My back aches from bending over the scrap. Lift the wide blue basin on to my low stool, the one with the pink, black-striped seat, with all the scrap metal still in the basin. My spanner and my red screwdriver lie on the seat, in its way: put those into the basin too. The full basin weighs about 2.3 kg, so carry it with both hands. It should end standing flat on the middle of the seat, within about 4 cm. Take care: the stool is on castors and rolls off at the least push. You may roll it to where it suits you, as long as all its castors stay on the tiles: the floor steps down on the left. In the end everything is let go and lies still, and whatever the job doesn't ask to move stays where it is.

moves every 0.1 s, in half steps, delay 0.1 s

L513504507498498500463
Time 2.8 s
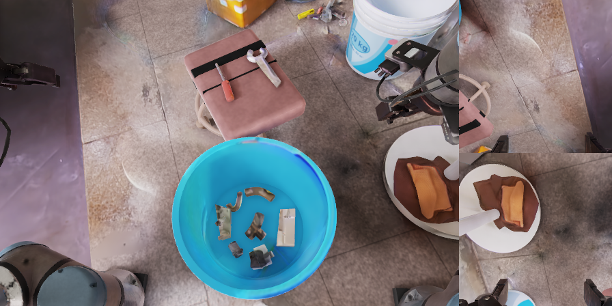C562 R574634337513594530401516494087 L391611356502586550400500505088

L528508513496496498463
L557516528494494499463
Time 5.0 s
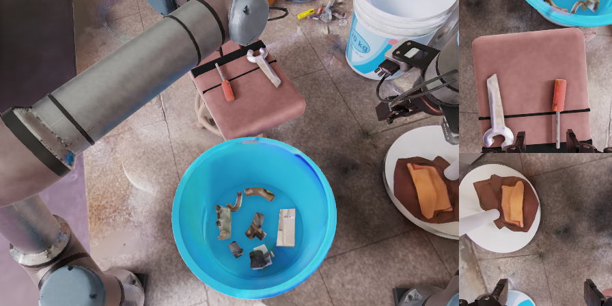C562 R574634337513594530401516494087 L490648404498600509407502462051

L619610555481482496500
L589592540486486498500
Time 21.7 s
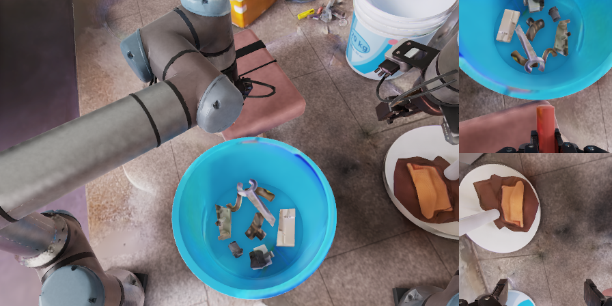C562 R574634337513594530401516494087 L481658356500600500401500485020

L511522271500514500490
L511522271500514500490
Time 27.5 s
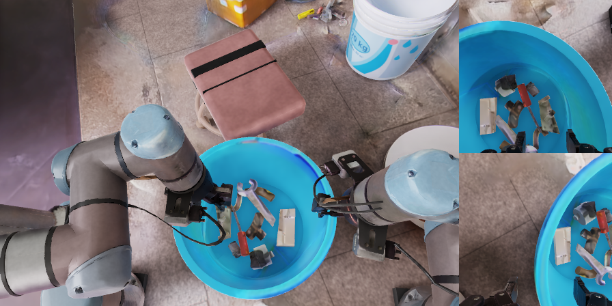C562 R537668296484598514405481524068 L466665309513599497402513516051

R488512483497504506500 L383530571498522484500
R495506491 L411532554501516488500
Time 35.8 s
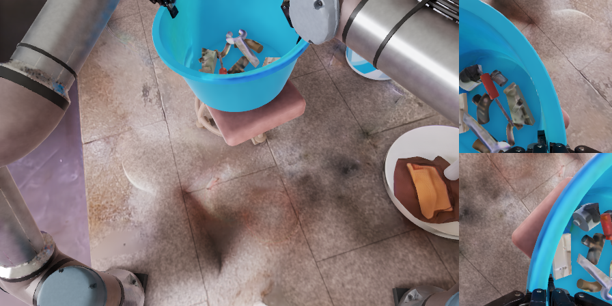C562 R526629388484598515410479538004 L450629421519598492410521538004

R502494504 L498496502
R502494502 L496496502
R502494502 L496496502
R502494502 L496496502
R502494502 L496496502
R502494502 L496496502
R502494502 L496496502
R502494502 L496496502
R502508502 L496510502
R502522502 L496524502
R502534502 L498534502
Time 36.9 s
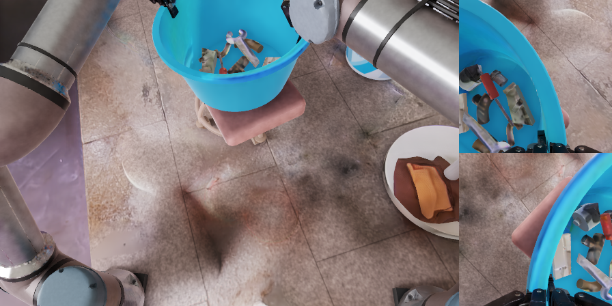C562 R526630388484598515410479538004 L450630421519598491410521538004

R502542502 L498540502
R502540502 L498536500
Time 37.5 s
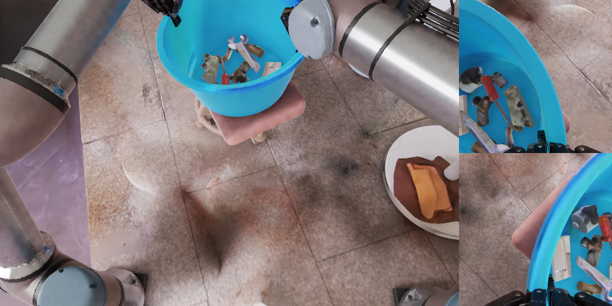C562 R526636388484597515410479538005 L450636421520598492410521538005

R502504502 L496506500
L498504500
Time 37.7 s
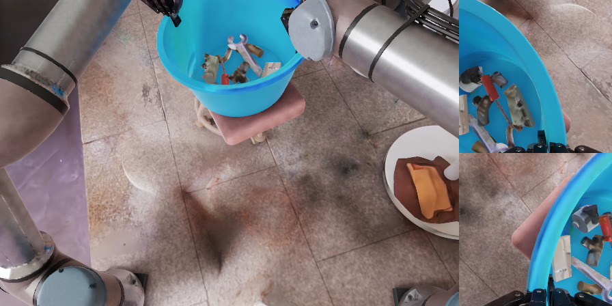C562 R526637388483597515410479538004 L450636421520598492410521538004

L498504500
L498504500
L498504500
L498504500
L498504500
L498504500
L498504500
L498504500
L498504500
R502502500500502498540 L498502500498500502540
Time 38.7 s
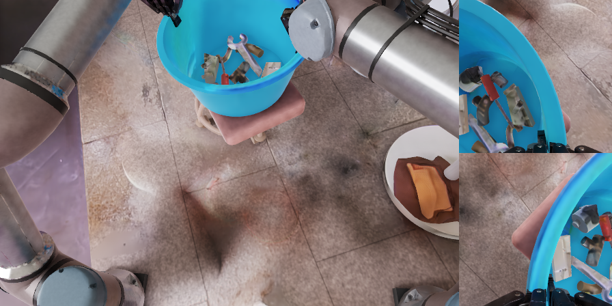C562 R526637388483597515410479538004 L450636421520598492410521538004

R502500500500502498540 L498502500498500502540
R502500500500502498540 L498502500498500502540
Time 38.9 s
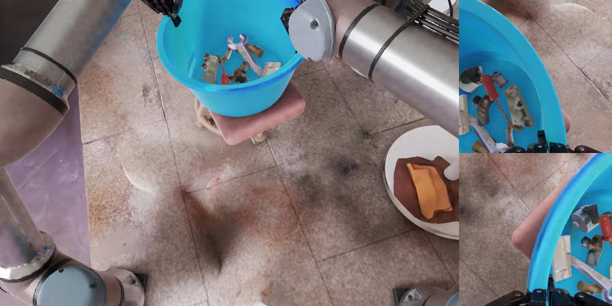C562 R526636388483597515410479538004 L450636421520598492410521538004

R502500500500500498540 L498502500498500500540
R500498500500500500540 L500496500500500500540
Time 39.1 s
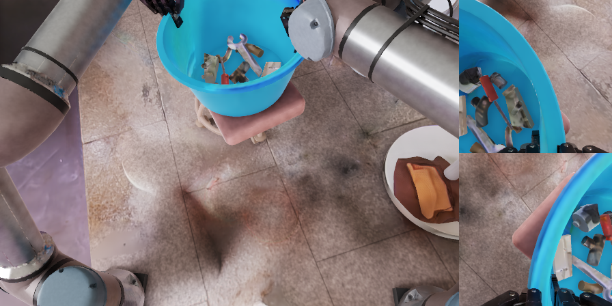C562 R526637388484598515410479538029 L449637421519598492410521538032

R500496500500500500540 L500496500500500500540
R500486502500500500531 L500486502500500500531
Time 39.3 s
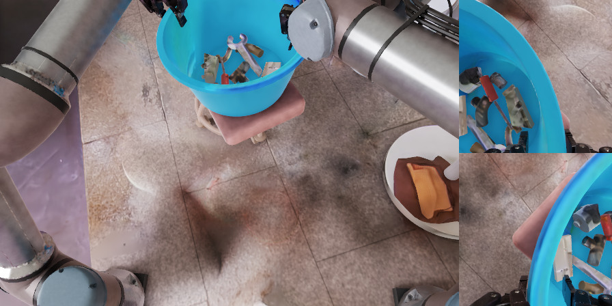C562 R526636388484598515410479538047 L449636421519598492410521538050

R500478504500500500530 L500478504500500500531
R501454508500500500524 L501454508500500500519
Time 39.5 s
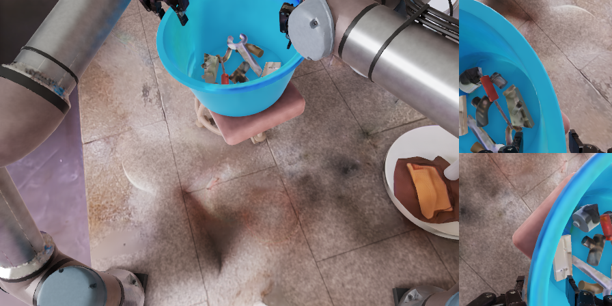C562 R526636388484598515410479538064 L449636421519598492410521538070

R501432510500500500511 L501432510500500500505
R501418512 L499418512
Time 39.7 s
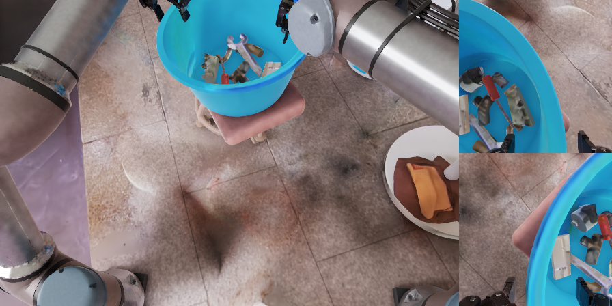C562 R526633389484598515410479538074 L450633421519598492410521538075

R504408514 L499410512
R503420512 L499422510
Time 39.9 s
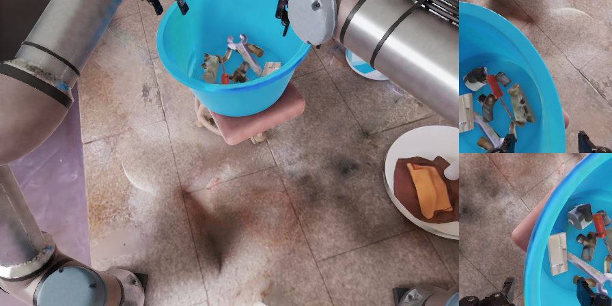C562 R526626390484598515410480538074 L450626422519598492410521538075

R503434510 L499434508
R503456506 L499456506
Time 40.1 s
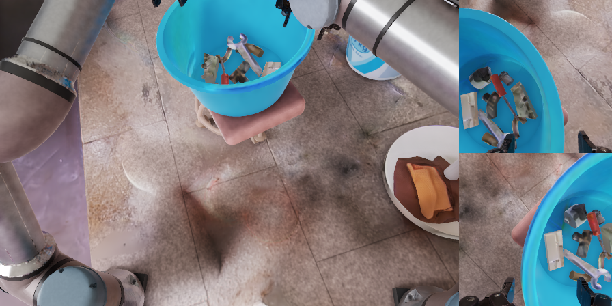C562 R526623390484598515410480538074 L450622423519598492410521538075

R500474504 L498474504
R500486502 L498486502
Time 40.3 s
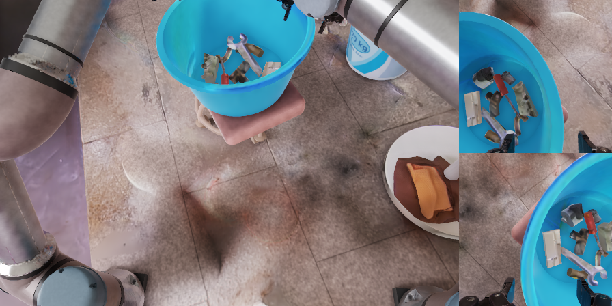C562 R527620391484598515410480538074 L450620423519598492410521538075

R500494502 L498494502
hold
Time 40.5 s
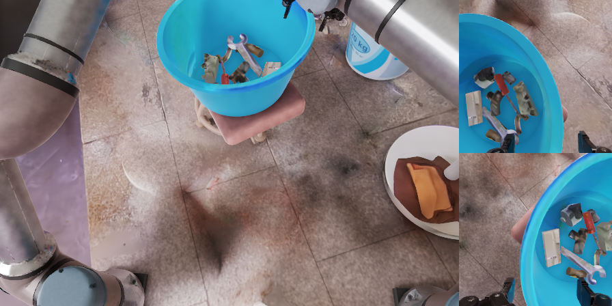C562 R526619391484598515410480538074 L450619423519598492410521538075

hold
hold
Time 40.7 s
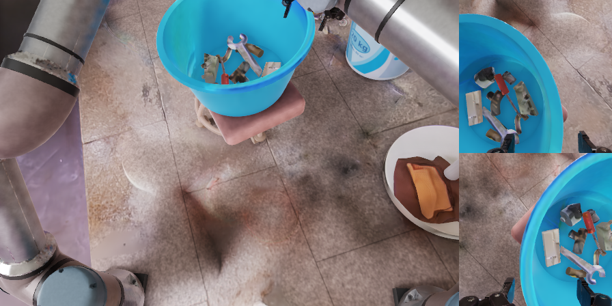C562 R527619391484598515410480538074 L450619423519598492410521538075

hold
hold
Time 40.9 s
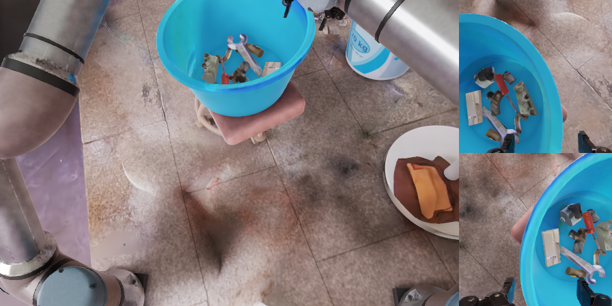C562 R527619391484598515410479538074 L450619423519598492410521538075

hold
hold
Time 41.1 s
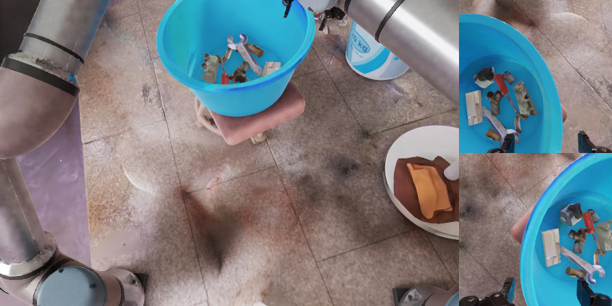C562 R527619391484598515410479538074 L450619423519598492410521538075

hold
hold
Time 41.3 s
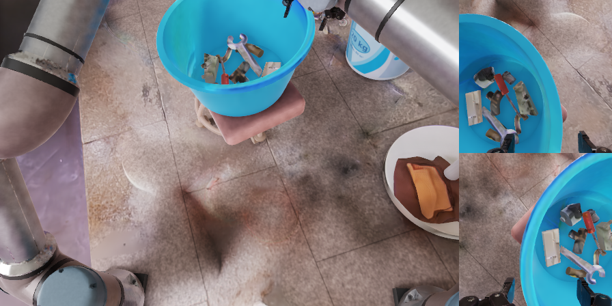C562 R527619391484598515410479538074 L450619423519598492410521538075

hold
hold
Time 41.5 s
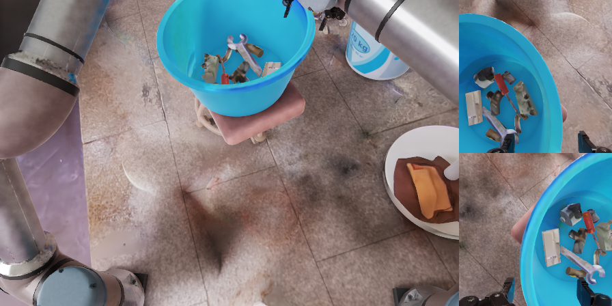C562 R527619391484598515410479538074 L450619424519598492410521538075

hold
hold
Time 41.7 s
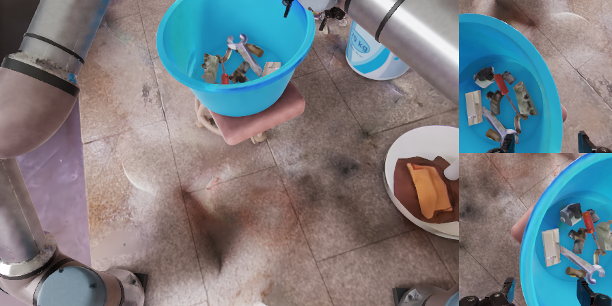C562 R527619391484598515410479538074 L450619424519598492410521538075

hold
hold
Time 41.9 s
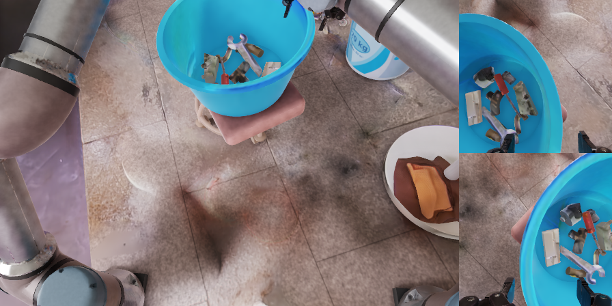C562 R527619391484598515410479538074 L450619424519598492410521538075

done
